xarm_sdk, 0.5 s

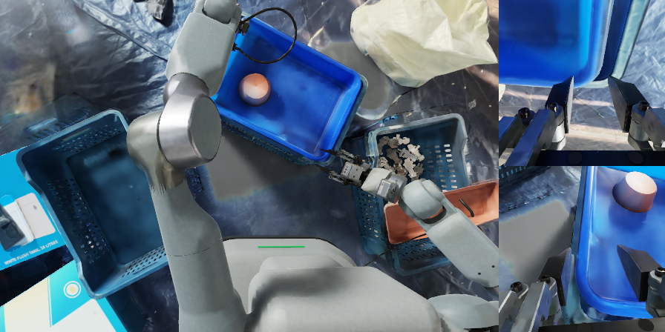R 334 -95 327, 39 68 -63, 92 -30 24, 44. L 731 153 314, 35 -22 -91, 40 92 -7, 32. Camera 297 218 1253, 1 -11 -99, 0 -99 11
right.set_servo_cartesian([334.5, -95.3, 327.1, 159.0, -47.8, 87.8])
right.set_gripper_position(369)
left.set_servo_cartesian([731.0, 153.2, 313.7, -175.5, 24.1, 158.5])
left.set_gripper_position(272)

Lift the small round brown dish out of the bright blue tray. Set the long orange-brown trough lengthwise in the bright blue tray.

right.set_servo_cartesian([306.4, -152.1, 370.8, 147.8, -24.4, 108.5])
right.set_gripper_position(381)
left.set_servo_cartesian([647.8, 120.9, 323.6, -176.3, 16.7, 173.1])
left.set_gripper_position(849)
